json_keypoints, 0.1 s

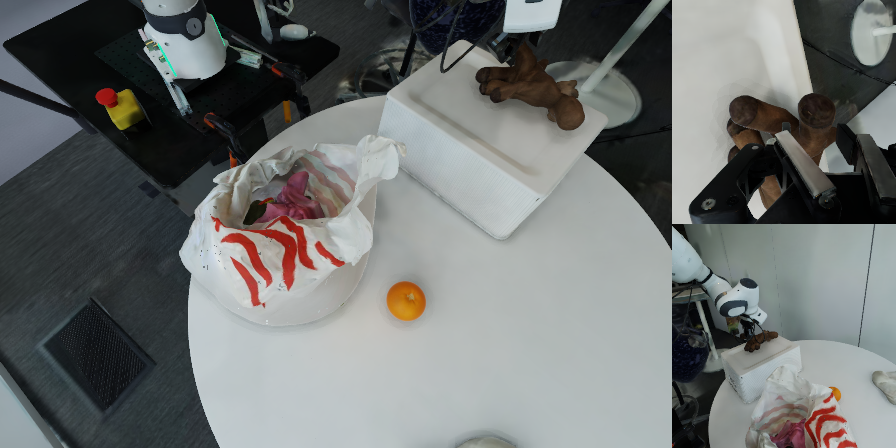R 618 349 234, 9 51 -86, 33 80 51, 48. Camera 723 -310 614, -30 34 -89, 75 66 0
{"arm": {"points": [607.4, 288.4, 336.7, 607.3, 322.2, 216.6, 629.5, 376.5, 251.2]}}

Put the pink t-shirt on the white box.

{"arm": {"points": [599.6, 259.3, 378.5, 598.7, 291.1, 257.4, 622.2, 348.2, 293.3]}}
